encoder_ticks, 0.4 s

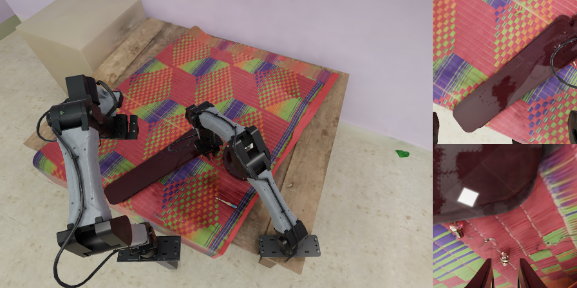R joints 36 143 124 -81 -2 13, 352 28 26, -16 -7 -98, 38 -92 0, 21. L joints 13 78 99 -83 6 12, 281 286 325, 48 1 -88, -1 -100 -1, 98. Camera -149 -10 923, 53 1 -85, -1 -100 -2
2461,3676,3460,1128,2023,2201,21,2197,2932,3175,1103,2115,2189,98

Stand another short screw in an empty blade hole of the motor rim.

2462,3679,3434,1155,2019,2201,22,2197,2932,3175,1103,2115,2189,98
